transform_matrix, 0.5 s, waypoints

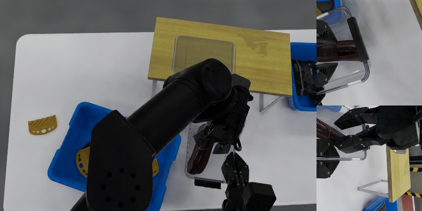R 406 -19 128, 81 -8 -57, -13 -99 -5, 4. L 447 40 109, -12 7 -99, -44 -90 -1, 39. Camera 294 210 869, 33 -4 -94, 0 -100 4
right matrix: 0.566 -0.128 0.815 0.406 -0.111 -0.991 -0.079 -0.019 0.817 -0.046 -0.575 0.128; gripper: 0.004
left matrix: 0.889 -0.441 -0.119 0.447 -0.436 -0.897 0.065 0.040 -0.136 -0.006 -0.991 0.109; gripper: 0.039

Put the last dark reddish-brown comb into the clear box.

right matrix: 0.564 -0.130 0.816 0.406 -0.112 -0.990 -0.080 -0.019 0.818 -0.047 -0.573 0.128; gripper: 0.000
left matrix: 0.889 -0.441 -0.124 0.446 -0.437 -0.897 0.064 0.040 -0.140 -0.002 -0.990 0.177; gripper: 0.041
